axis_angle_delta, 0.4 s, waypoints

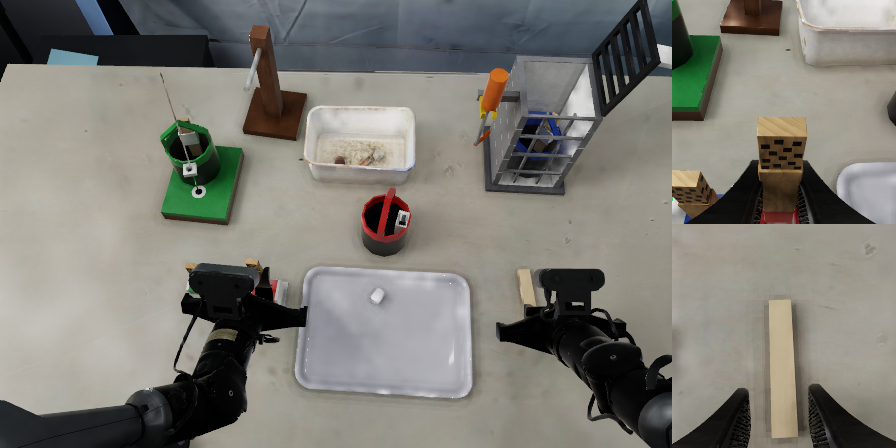R 256 -257 58, 58 5 -81, 8 -100 -1, 30. L 275 150 108, 86 -6 -51, -7 -100 -1, 17. Camera -3 4 850, 44 5 -90, 5 -100 -3

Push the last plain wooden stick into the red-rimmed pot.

right position: -0.5 -0.2 -0.8; rotation: -0.52 0.71 -0.48 0.8; gripper: 3.0
left position: 0.0 0.0 0.0; rotation: 0.14 -0.99 -0.04 0.3; gripper: 0.0
